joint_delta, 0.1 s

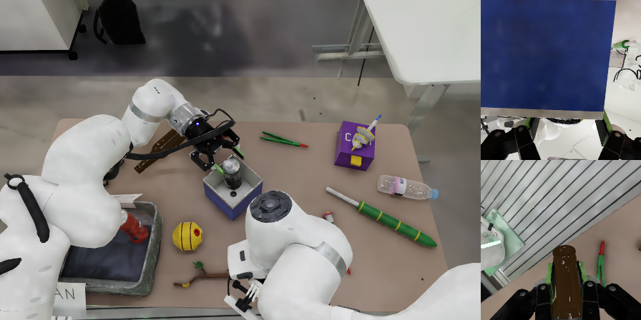R joints 57 -21 1 -146 10 112 -88, 165 -93 115, -24 -9 -97, 57 79 -22, 32. L joints -17 53 2 -68 -66 69 -48, 514 0 116, -70 -69 -17, 70 -71 1, 73. Camera 28 -5 952, 51 -2 -86, -2 -100 0

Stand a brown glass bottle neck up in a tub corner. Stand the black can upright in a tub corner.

R492490473529525465471468 L500500500500500500500499
